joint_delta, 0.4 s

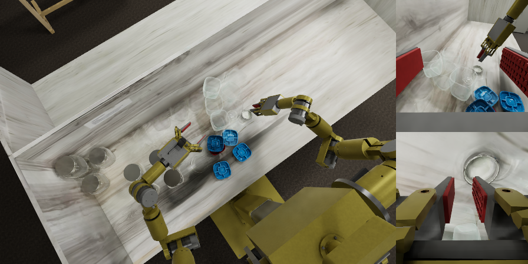R joints -82 91 -122 119 0 -102 9, 484 -286 70, 37 17 -91, -40 92 0, 21. L joints -110 -92 106 -106 -62 76 41, 518 60 289, 22 -94 -28, -97 -25 7, 82. Camera 333 186 1257, 18 -12 -98, -57 -82 0

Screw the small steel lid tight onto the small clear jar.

R500500500500500500500499 L466484478599407486632501
